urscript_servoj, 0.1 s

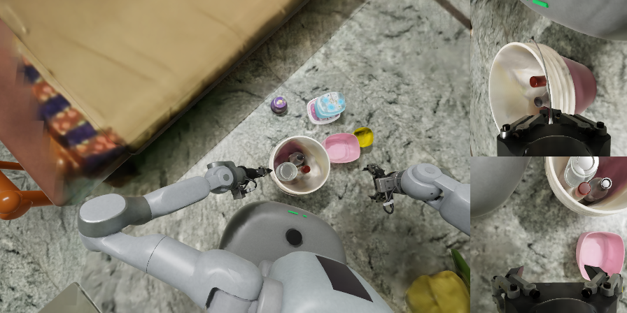R joints -125 -50 71 110 26 -26 -50, 392 -183 341, 0 1 -100, 87 49 0, 95. L joints 51 -7 26 -119 42 -9 10, 322 175 281, 37 -59 -71, -39 60 -70, 5. Camera 213 280 1305, 11 5 -99, 33 -94 -1
servoj([-2.1857, -0.8746, 1.2455, 1.9225, 0.4466, -0.4471, -0.8689]) # right
rq_move(3) # right
servoj([0.8939, -0.1187, 0.4610, -2.0758, 0.7359, -0.1536, 0.1726]) # left
rq_move(242) # left

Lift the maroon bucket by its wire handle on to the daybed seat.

rq_move(0) # right
servoj([0.8229, -0.1321, 0.4051, -2.1623, 0.6591, -0.1463, 0.3130]) # left
rq_move(244) # left
